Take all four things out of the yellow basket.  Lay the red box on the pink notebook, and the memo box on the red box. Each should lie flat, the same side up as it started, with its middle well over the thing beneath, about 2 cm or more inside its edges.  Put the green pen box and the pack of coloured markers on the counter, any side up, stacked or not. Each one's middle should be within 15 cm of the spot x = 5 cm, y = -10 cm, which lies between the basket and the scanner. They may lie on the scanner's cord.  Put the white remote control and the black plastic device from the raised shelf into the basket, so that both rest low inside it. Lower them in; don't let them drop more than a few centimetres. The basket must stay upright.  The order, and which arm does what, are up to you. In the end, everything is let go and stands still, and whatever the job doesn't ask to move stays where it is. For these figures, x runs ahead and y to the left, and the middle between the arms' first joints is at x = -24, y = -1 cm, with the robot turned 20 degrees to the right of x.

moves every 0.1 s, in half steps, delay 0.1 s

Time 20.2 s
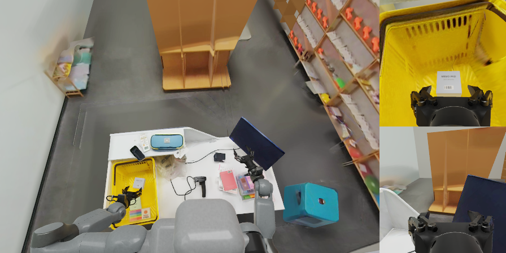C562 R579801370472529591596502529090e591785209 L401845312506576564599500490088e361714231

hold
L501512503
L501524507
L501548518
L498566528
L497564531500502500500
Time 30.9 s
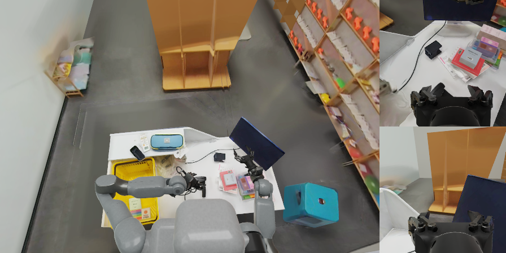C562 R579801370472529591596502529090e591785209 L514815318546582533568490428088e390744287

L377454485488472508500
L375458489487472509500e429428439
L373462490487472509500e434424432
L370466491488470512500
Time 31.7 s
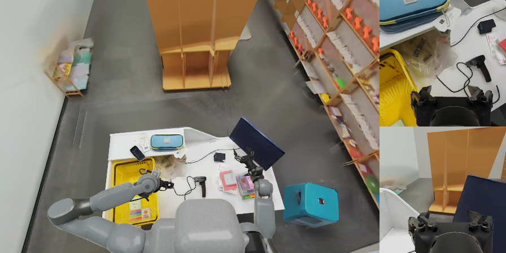C562 R579801370472529591596502529090e591785209 L462802312520593529593491464088e365721257

L368496481487464518500
L376518469486462520500
L376538463487460523500
L392566448487466518500
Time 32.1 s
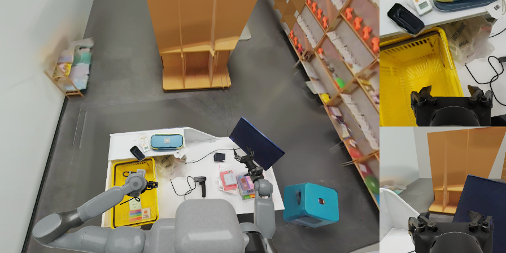C562 R579801370472529591596502529090e591785209 L432803307498597523600504494088e361715240

L403582442489472515500
L412594438490478508500
L418600438492484503500
L422608440493488501500
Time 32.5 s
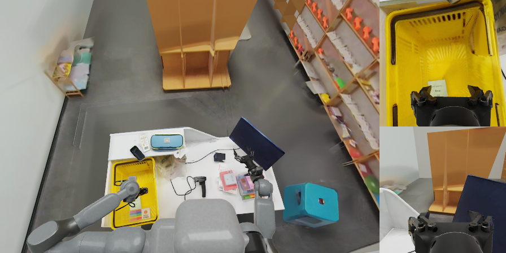C562 R579801370472529591596502529090e591785209 L414817298486598516599512511088e360713232

L429612443494490499500
L446600455494492499500
L460588466496496500500
L482558483
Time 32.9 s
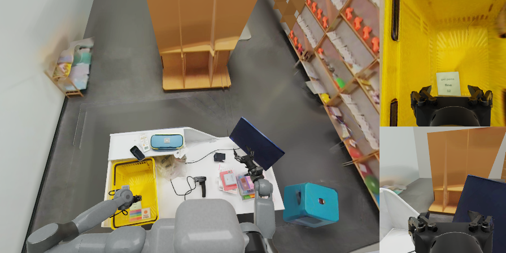C562 R579801370472529591596502529090e591785209 L400840289486598513598511517088e360712229

L491536487
L497516497
L497508497
hold
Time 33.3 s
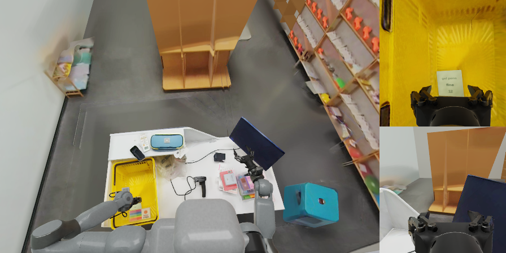C562 R579801370472529591596502529090e591785209 L399846287486598512598511517088e360713231

hold
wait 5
L501516498500498500500
L501532498
L498562495499494502500
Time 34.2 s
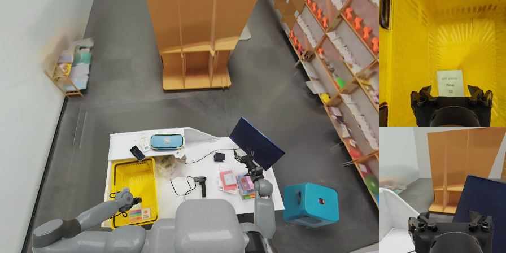C562 R579801370472529591596502529090e591785209 L399847287486598512598512518088e361714232

L496584494499492502500
L498574490
L493552492
L488526497
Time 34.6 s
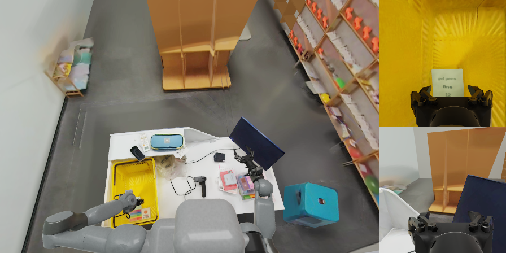C562 R579801370472529591596502529090e591785209 L399862286486598511597512521088e362722241

L486510498
L489504499
L495504497
L498506499
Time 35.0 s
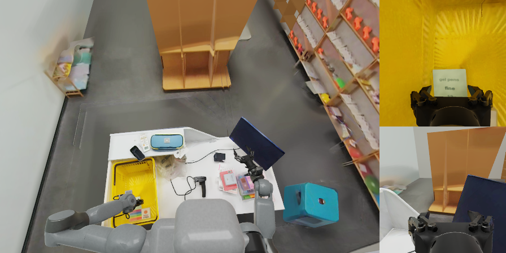C562 R579801370472529591596502529090e591785209 L398865286485598511597512521088e362723243

L500508500
L498508499
L498506499
hold
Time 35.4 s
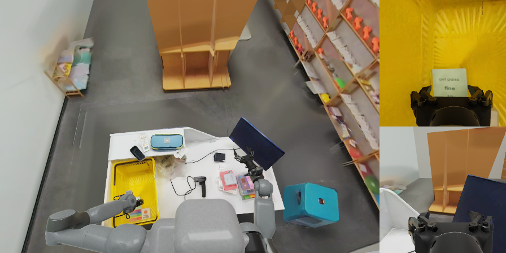C562 R579801370472529591596502529090e591785209 L398866286485598511597512521088e362724243

hold
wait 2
L500500500501498494500
L502500501502498490500
L503500503502498490500
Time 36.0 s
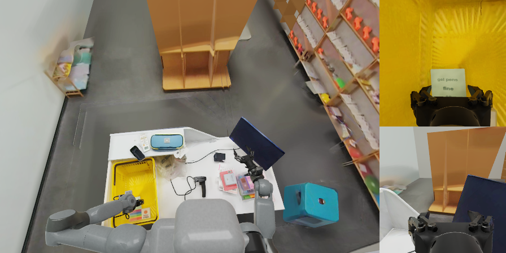C562 R579801370472529591596502529090e591785209 L399867286488599512597510521088e362724243

L508502506502500490500
L509502509502500492500
L512502512
L508500510501500498460
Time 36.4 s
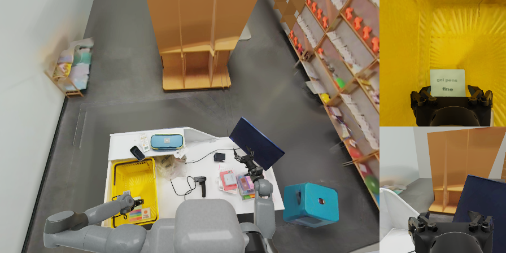C562 R579801370472529591596502529090e591785209 L400868287494599513597503522088e362723242

L506498507501500498460
L503498503501500498460
L503498503501500498460
L503498503501500498460
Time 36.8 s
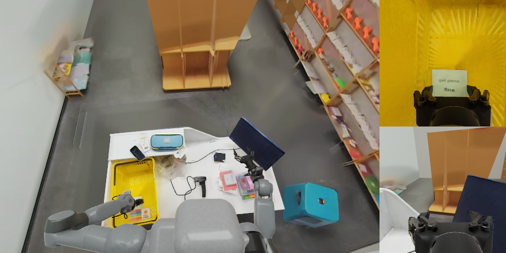C562 R579801370472529591596502529090e591785209 L401868287495599513597502522079e362723242

L503498503
L501486507
L500474509
L500452515
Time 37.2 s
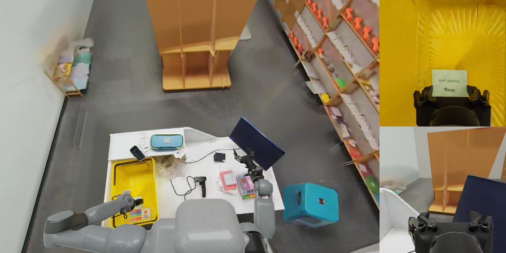C562 R579801370472529591596502529090e591785209 L400867287495599513598502522079e362722242

L503436517
L505446518
L507462514
L505482509
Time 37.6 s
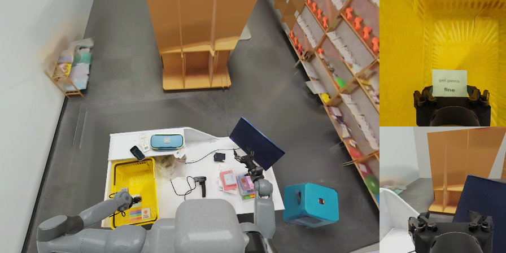C562 R579801370472529591596502529090e591785209 L400857289495599513597502522079e361717236

L503492508
L503496503
L503496503
L505496504
L505496504
L505496504
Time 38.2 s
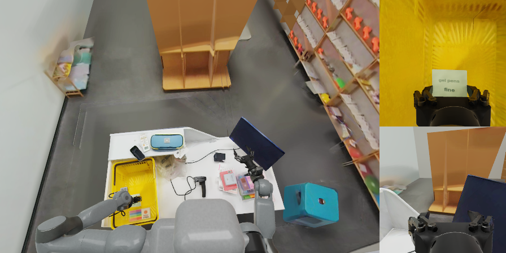C562 R579801370472529591596502529090e591785209 L400856290495599513597501522079e361716235

L503498503
hold
hold
L500484500
L502468501
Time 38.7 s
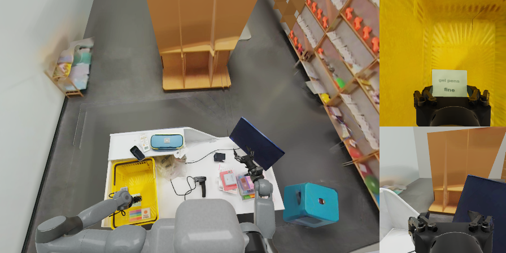C562 R579801370472529591596502529090e591785209 L400855290496599513597501522079e361716235

L510434507
L519406511
L538388522503502499490
L552382526
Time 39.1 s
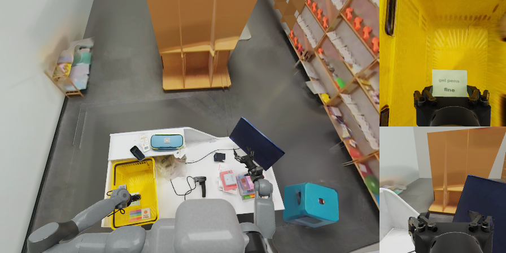C562 R579801370472529591596502529090e591785209 L402840290495599512597502523079e360711228

L566384533503508497490
L572390535503510497490
L584402537502510496490
L596410540501512494490
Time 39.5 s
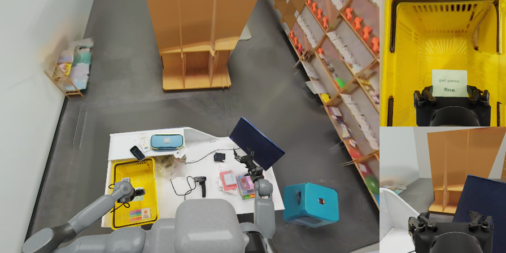C562 R579801370472529591596502529090e591785209 L412820295496599512598502520079e361710225

L608428539501514494490
L612444538502516496490
L623468530500516496490e523560623
L625484529502516496490e538566632
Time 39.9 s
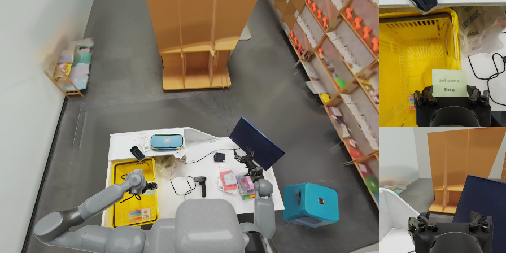C562 R579801370472529591596502529090e591785209 L437804303501599511600498510079e363718246

L618514517499516497490
L602534514500514500490
L581570506498514504490
L566594500500514504490e556542579
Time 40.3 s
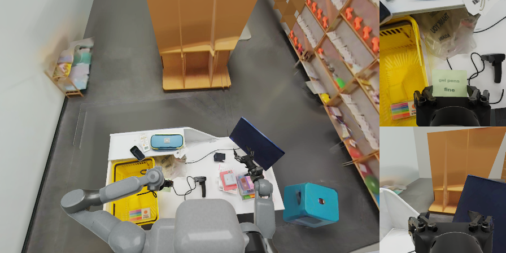C562 R579801370472529591596502529090e591785209 L460808307503599512600497498079e372730269

L547616493500510504490e547538555
L531624495499510506490
L519632491497508505490
L514634493498506504490
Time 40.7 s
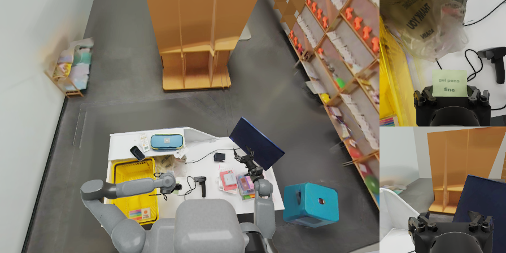C562 R579801370472529591596502529090e591785209 L470830308501599514599500490079e382740280

L506634492499504502490
L503634493499504502490
L499616493
L497598497
